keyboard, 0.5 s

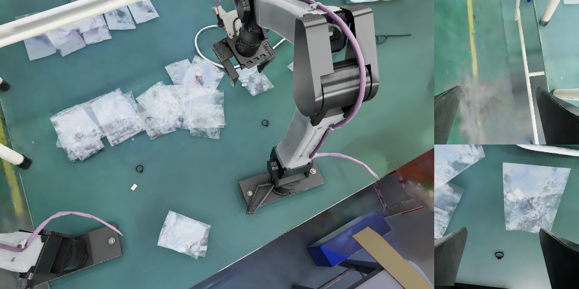R 87 635 472, -13 97 20, 85 0 53, 86. L -667 389 180, -29 55 79, 94 2 34, 87. Camera 709, 1 92 38, 100 -1 0

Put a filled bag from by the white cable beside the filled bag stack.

R> d16 f11 w16
